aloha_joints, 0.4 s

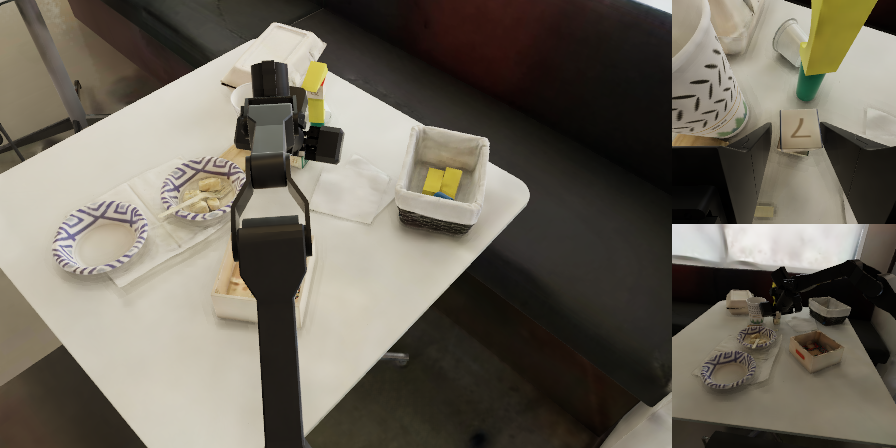R joints -15 148 124 -25 12 13, 617 -199 48, 57 -37 -74, -54 -84 0, 44. Camera -118 -2 737, 59 -22 -77, -34 -94 0
[-0.256, 2.584, 2.161, -0.428, 0.214, 0.235, 0.51]

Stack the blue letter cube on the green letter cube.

[-0.244, 2.422, 1.973, -0.405, 0.222, 0.245, 0.52]
